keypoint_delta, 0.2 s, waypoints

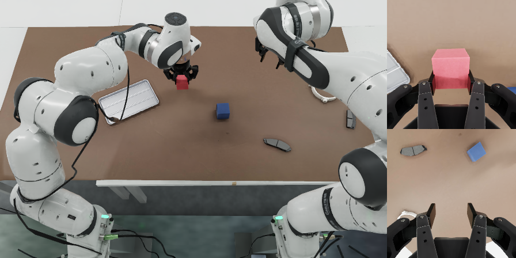R 261 796 632, 0 100 0, -85 0 53, 56. L -57 1002 696, 1 100 1, 100 -1 1, 50. Camera 1092, -1 90 43, 100 1 0

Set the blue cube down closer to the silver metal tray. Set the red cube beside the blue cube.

R500500500504500497496500502 L587495485458501496539499495
